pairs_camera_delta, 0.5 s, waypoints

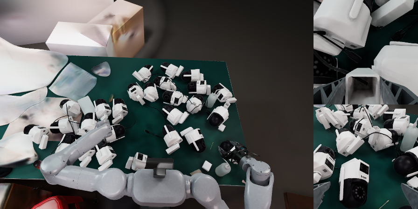R 408 240 1063, -32 -36 88, 93 -30 22, 82. L -397 203 1260, -39 23 89, 87 -24 44, 37. Camera 1341, 3 -53 -85

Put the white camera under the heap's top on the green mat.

L: position x=+7 y=-8 z=-16 rotation rx=-0.4 ry=+0.2 rz=+0.5 grip=-37
